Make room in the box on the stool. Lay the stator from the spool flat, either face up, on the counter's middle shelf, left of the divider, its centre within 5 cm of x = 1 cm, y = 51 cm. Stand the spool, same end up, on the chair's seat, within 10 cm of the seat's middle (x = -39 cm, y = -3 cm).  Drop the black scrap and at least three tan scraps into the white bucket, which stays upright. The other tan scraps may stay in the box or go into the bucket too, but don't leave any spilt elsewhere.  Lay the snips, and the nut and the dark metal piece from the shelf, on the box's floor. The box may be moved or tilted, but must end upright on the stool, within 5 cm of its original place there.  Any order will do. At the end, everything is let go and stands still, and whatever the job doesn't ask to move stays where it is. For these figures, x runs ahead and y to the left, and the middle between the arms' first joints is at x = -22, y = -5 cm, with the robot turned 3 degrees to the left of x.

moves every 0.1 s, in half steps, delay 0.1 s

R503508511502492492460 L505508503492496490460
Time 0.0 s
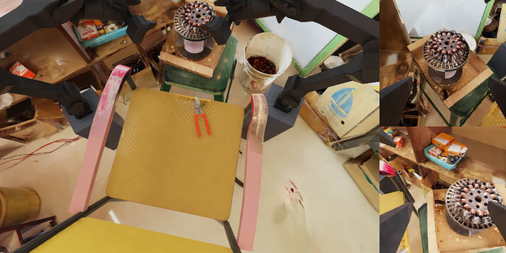C575 R514639368428562532544504590086 L472638375565564542554500416086

R506518525505484484460 L510518506484492484460
R513532545509472473460 L516530512472486469474
R516540556510464467482 L521536512463482460500
R521548566511456462500 L521544515458480454508
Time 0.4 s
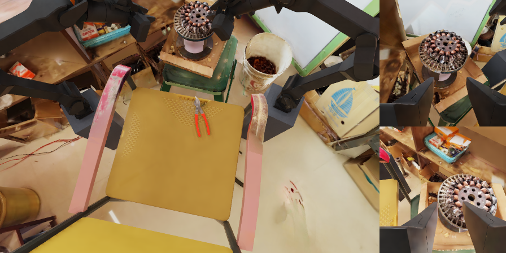C575 R517645377435572524528494596032 L475644377572558538560475424047

R524552573512452460500 L523546516456478453500
R527554576511448462500 L522546518454478452500
R529556577510446464500 L520544517455480450500
R527552572506446474500 L518546517454480452500
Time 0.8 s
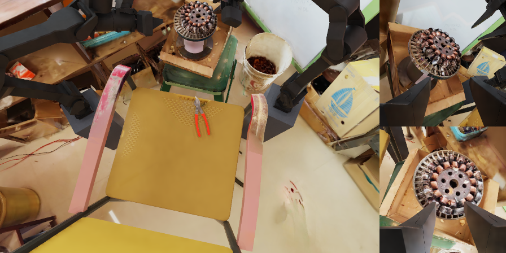C575 R524656393450586508490486598032 L479653381583543535555436447044

R528550570504448481500 L516544516454482452500
R521536552502460489500 L513544517454482452500
R515524534499472495500 L510544515454482452500
R505510515499486497500 L508542514455482455500
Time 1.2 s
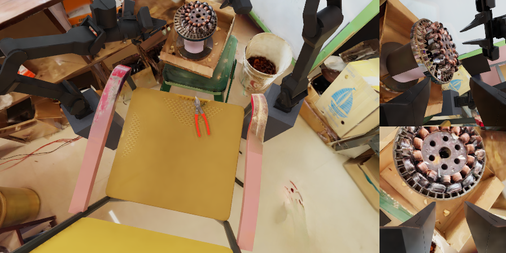C575 R529664404457590495462487591032 L482662384590524537534408478044

R501502505 L506538513458484457500
L503528511468488467500
L500518507478492478500
L500510504489496491500
